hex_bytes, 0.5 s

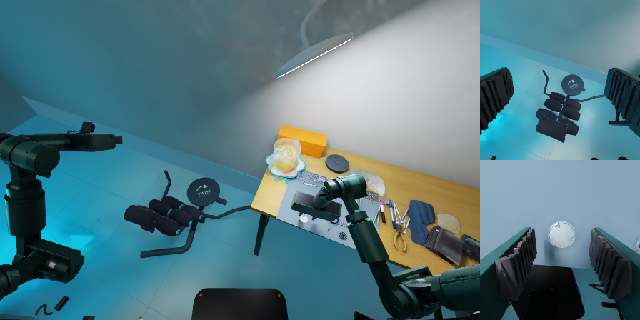R 270 781 365, 7 98 21, 94 1 -33, 45. L -446 490 494, 2 67 74, 100 0 -3, 80. Base. Camera 830, 0 77 64, 100 0 0

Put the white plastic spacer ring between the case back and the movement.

8648026AF80380B81473B800800800800800800000800800800
